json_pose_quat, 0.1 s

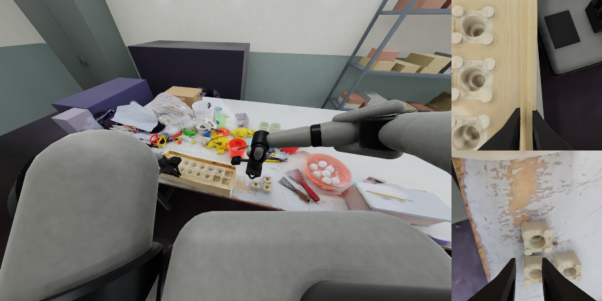R 416 -78 117, 0 -1 -100, 95 -30 0, 21. L 443 309 82, -18 -54 -82, -95 30 1, 9. Base. Camera 63 58 664, 70 -1 -72, -1 -100 0
{"right": {"position": [0.416, -0.078, 0.117], "rotation": [0.005, 0.807, 0.591, -0.003], "gripper": 0.021}, "left": {"position": [0.443, 0.309, 0.082], "rotation": [0.245, 0.567, -0.767, 0.174], "gripper": 0.009}, "base": [0.000, 0.000, 0.000]}

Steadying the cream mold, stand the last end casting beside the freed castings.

{"right": {"position": [0.435, -0.038, 0.128], "rotation": [0.009, 0.806, 0.591, 0.002], "gripper": 0.022}, "left": {"position": [0.443, 0.310, 0.082], "rotation": [0.244, 0.567, -0.767, 0.174], "gripper": 0.000}, "base": [0.000, 0.000, -0.001]}
